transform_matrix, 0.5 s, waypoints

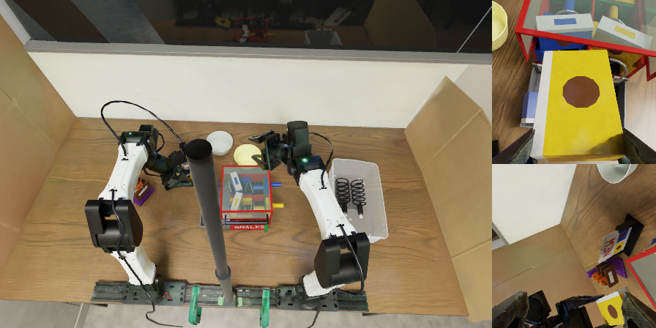R 409 -56 295, 50 74 -46, -48 -21 -85, 63. L 334 148 214, 3 -71 -70, -98 -17 13, 50. Camera -112 -36 1008, 54 0 -84, 3 -100 2
right matrix: 0.724 -0.481 0.495 0.409 -0.642 -0.206 0.739 -0.056 -0.253 -0.852 -0.457 0.295; gripper: 0.063
left matrix: 0.218 -0.976 0.030 0.334 -0.679 -0.174 -0.713 0.148 0.701 0.135 -0.700 0.214; gripper: 0.050

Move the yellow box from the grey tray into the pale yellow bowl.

right matrix: 0.721 -0.482 0.497 0.408 -0.643 -0.199 0.740 -0.052 -0.258 -0.853 -0.453 0.297; gripper: 0.064
left matrix: 0.528 -0.847 0.059 0.407 -0.383 -0.300 -0.874 0.058 0.758 0.439 -0.483 0.265; gripper: 0.009
